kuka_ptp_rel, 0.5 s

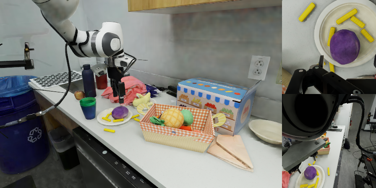R joints 17 28 8 -100 -6 128 45, 603 261 100, -2 -1 -100, 31 95 -2, 88. Camera 189 -360 432, 62 68 -38, 73 -68 -3

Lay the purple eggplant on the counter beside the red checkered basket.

PTP_REL {A1 0.13, A2 4.12, A3 -0.44, A4 -0.40, A5 -0.49, A6 4.67, A7 -0.13}
